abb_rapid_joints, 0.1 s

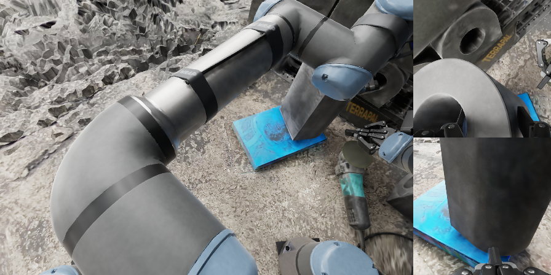R joints -131 -97 -133 -37 145 -87, 366 -508 143, 56 60 -57, 73 -68 0, 1. L joints -139 -125 -58 -57 85 42, 444 -441 320, 26 -43 -86, -96 -1 -29, 58. Camera 67 11 755, 45 -7 -89, -8 -100 4
T_ROB_R: MoveAbsJ [-130.8,-96.7,-133.3,-37.3,144.7,-86.6], vmax, fine, tool0;
T_ROB_R: g_MoveTo 1.1;
T_ROB_L: MoveAbsJ [-138.6,-124.7,-58.1,-57.3,85.1,42.4], vmax, fine, tool0;
T_ROB_L: g_MoveTo 58.4;

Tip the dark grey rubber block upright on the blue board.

T_ROB_R: MoveAbsJ [-130.8,-96.7,-133.3,-37.2,144.7,-86.6], vmax, fine, tool0;
T_ROB_R: g_MoveTo 1.5;
T_ROB_L: MoveAbsJ [-139.4,-123.4,-61.3,-54.3,87.3,42.2], vmax, fine, tool0;
T_ROB_L: g_MoveTo 18.3;
